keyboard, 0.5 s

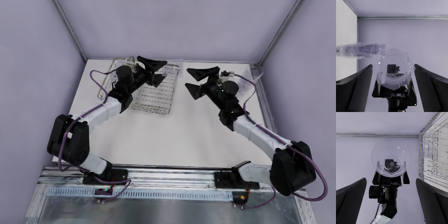R 94 580 504, -55 0 84, 0 100 0, 89. L -17 582 554, 67 1 74, 1 -100 1, 71. Camera 889, 0 87 50, 100 -1 0

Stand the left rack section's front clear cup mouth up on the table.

R> a1 L> x21
